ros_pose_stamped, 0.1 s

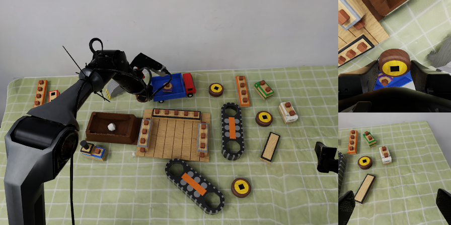R 234 -352 204, 77 -9 -64, -11 -99 0, 100. L 499 121 73, 27 -22 -94, 62 78 0, 51. Camera 13 -3 711, 54 5 -84, 1 -100 -5
right_pose: {position: {x: 0.2340, y: -0.3525, z: 0.2035}, orientation: {x: 0.903, y: -0.051, z: 0.426, w: 0.026}}
right_gripper: {position: 0.0998}
left_pose: {position: {x: 0.4991, y: 0.1213, z: 0.0734}, orientation: {x: 0.323, y: 0.930, z: -0.058, w: 0.166}}
left_gripper: {position: 0.0510}

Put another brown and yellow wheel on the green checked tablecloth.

right_pose: {position: {x: 0.2339, y: -0.3525, z: 0.2035}, orientation: {x: 0.903, y: -0.051, z: 0.426, w: 0.026}}
left_pose: {position: {x: 0.4778, y: 0.0847, z: 0.0826}, orientation: {x: 0.377, y: 0.910, z: -0.063, w: 0.162}}
left_gripper: {position: 0.0382}
